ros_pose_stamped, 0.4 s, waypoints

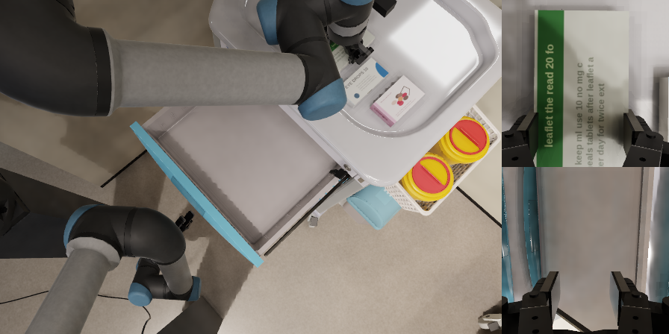R 274 21 -366, 77 1 64, -64 0 77, 36. L 814 -5 23, 25 0 -97, 1 -100 0, 53. Camera 350 -197 755, 16 17 -97, 73 -68 0
right_pose: {position: {x: 0.2738, y: 0.0213, z: -0.3664}, orientation: {x: 0.298, y: 0.302, z: 0.643, w: 0.638}}
right_gripper: {position: 0.0359}
left_pose: {position: {x: 0.8143, y: -0.0046, z: 0.0227}, orientation: {x: -0.992, y: -0.006, z: -0.126, w: 0.001}}
left_gripper: {position: 0.0527}

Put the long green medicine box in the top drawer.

right_pose: {position: {x: 0.2740, y: 0.0216, z: -0.3668}, orientation: {x: 0.299, y: 0.303, z: 0.642, w: 0.637}}
right_gripper: {position: 0.0358}
left_pose: {position: {x: 0.8065, y: -0.0047, z: 0.0458}, orientation: {x: -0.992, y: -0.007, z: -0.126, w: 0.001}}
left_gripper: {position: 0.0128}
